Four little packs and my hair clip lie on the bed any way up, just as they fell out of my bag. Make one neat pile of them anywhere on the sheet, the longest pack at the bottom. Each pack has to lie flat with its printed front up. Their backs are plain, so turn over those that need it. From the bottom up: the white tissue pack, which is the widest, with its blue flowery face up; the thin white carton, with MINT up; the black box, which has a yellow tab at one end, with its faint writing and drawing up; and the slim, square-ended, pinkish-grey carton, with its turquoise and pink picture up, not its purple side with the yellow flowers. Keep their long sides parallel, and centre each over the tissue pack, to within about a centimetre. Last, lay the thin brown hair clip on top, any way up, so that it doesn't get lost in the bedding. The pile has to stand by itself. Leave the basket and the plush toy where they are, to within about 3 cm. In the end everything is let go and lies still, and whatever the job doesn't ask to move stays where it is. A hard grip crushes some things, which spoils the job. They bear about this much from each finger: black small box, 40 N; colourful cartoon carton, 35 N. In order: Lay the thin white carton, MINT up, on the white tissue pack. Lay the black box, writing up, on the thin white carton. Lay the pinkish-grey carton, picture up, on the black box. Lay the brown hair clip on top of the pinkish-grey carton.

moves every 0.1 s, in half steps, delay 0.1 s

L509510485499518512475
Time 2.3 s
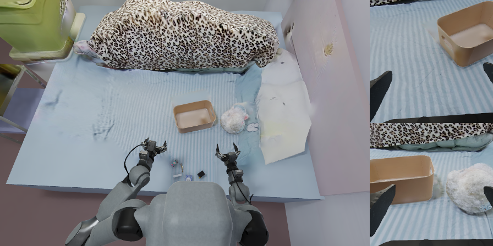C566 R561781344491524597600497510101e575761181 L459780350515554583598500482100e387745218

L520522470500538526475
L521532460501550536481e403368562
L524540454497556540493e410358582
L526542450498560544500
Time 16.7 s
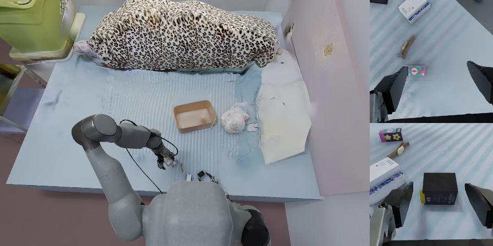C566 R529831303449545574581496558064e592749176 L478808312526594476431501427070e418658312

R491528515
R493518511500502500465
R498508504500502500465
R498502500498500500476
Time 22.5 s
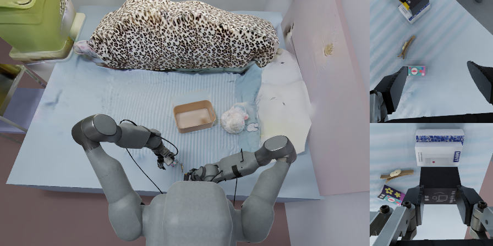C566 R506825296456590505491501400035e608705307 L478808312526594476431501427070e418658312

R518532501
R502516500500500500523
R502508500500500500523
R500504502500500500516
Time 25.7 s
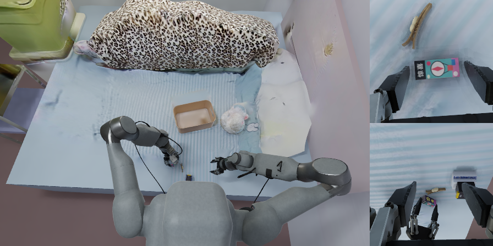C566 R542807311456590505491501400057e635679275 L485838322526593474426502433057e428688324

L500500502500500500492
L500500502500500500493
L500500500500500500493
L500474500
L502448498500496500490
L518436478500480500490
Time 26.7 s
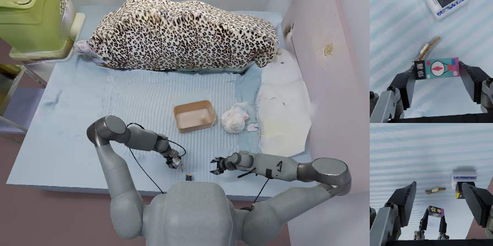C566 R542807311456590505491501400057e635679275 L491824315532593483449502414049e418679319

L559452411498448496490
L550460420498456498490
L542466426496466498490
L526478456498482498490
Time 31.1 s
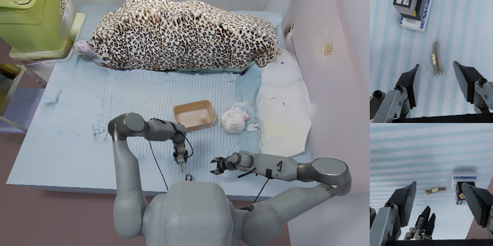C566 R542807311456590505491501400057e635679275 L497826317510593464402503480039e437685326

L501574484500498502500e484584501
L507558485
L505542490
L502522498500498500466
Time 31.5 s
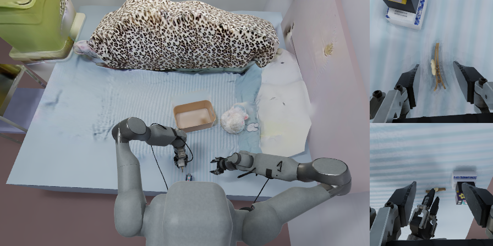C566 R542807311456590505491501400057e635679275 L498837314510593464402502479039e436696326

L500510500500498500466e482526496
L498504502500500500477e479520494
L504500500500500498494
hold
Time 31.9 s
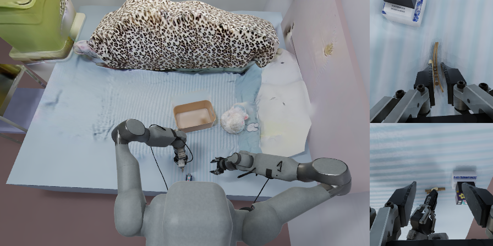C566 R542807311456590505491501400057e635679275 L498839314510593464402502479010e434700326

hold
hold
hold
L498470498
L500440500
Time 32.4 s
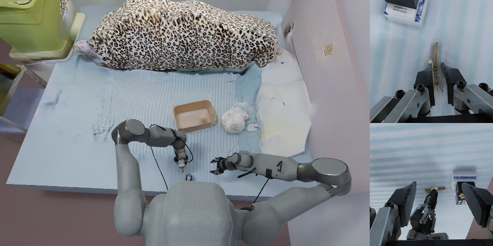C566 R542807311456590505491501400057e635679275 L497837313509593464402502479010e434698326

L514410501500506500490
L522396494500514500490e479450494
L537394485502524498491e490456495
L548398478502528496491
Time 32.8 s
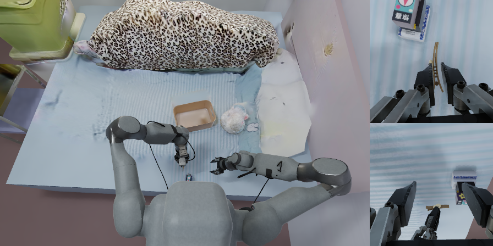C566 R542807311456590505491501400057e635679275 L500818312505593463401501488010e433689325

L560438469500536496491
L562478469502542498491
L536498479500526500491e535524509
L514498495500506500491e498524502
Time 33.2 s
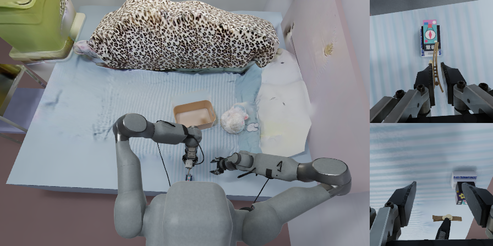C566 R542807311456590505491501400057e635679275 L510810306497593463401501513010e440685326

hold
L504500502
hold
hold
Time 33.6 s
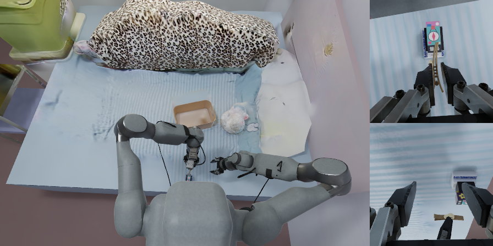C566 R542807311456590505491501400057e635679275 L510810306497593463401502511010e440688327

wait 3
L494510476
L490520451
L487528435498500500491e476540498
L487532441e474550496
L497528462
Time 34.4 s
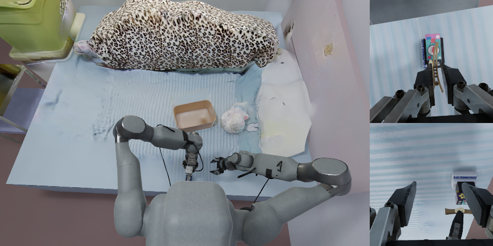C566 R542807311456590505491501400057e635679275 L508816297498593464401502510010e437693326

L501522482
L500514498500500500521
L498506498500500500521e488524497
L500502498500500500518e488522497
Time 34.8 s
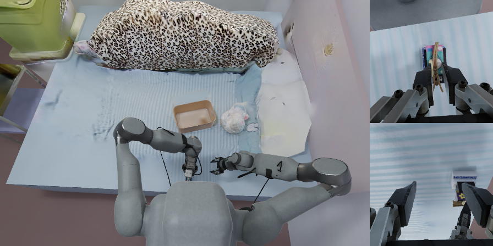C566 R542807311456590505491501400057e635679275 L508819295498593464401502511017e436697326

L504500496498498500507
hold
hold
hold
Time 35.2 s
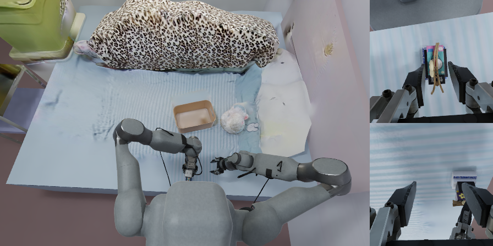C566 R542807311456590505491501400057e635679275 L508819295498593463401502510027e434698326

hold
L498470504
L499440510
L488416519
L471408518e444450483
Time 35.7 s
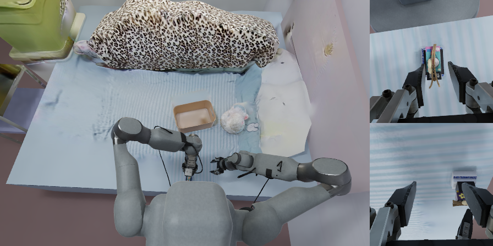C566 R542807311456590505491501400057e635679275 L507811296497593463400501510027e432695325

L461418517e440452479
L465430513
L479462508
L494488502
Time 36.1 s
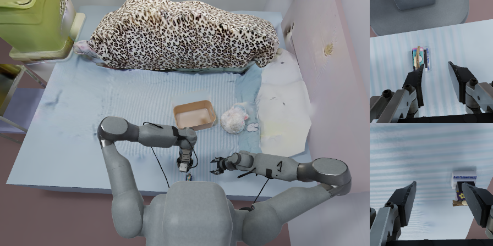C566 R542807311456590505491501400057e635679275 L500796300498593463400501510027e423686322

L500498496
hold
hold
hold
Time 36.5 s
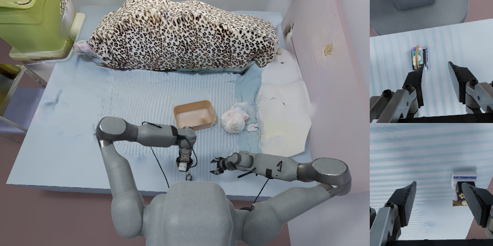C566 R542807311456590505491501400057e635679275 L500796300498593463400502510027e422685321

hold
hold
hold
hold
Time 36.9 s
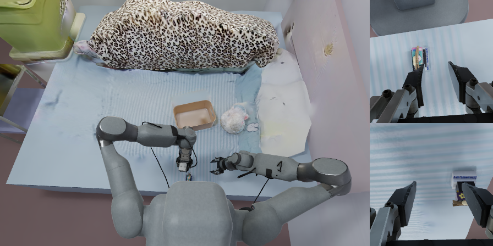C566 R542807311456590505491501400057e635679275 L500795300498593463401502510027e422685321

hold
hold
hold
hold
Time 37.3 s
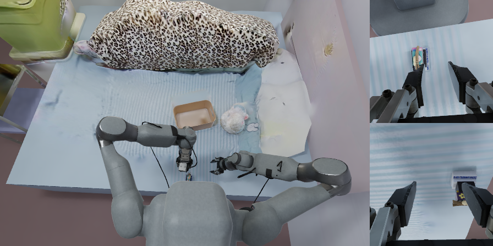C566 R542807311456590505491501400057e635679275 L500795300498593463401502510027e422685321

hold
hold
hold
hold
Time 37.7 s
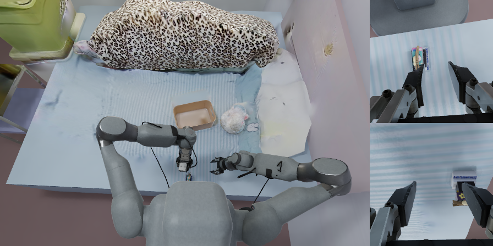C566 R542807311456590505491501400057e635679275 L500795300498593463401502510027e422685321

done
